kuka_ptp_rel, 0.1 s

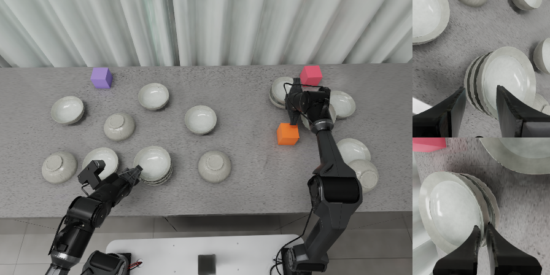R joints -1 111 -99 3 48 88, 517 -313 75, 54 -2 -84, -84 3 -54, 7. L joints -18 51 -44 0 46 -60, 240 217 116, 63 -17 -76, 44 -73 52, 33. Camera 0 5 850, 44 -2 -90, -3 -100 0

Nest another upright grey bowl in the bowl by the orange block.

R: PTP_REL {A1 -0.05, A2 -0.23, A3 -1.87, A4 0.03, A5 1.97, A6 0.02}
R: GRIP(0.0)
L: GRIP(32.3)
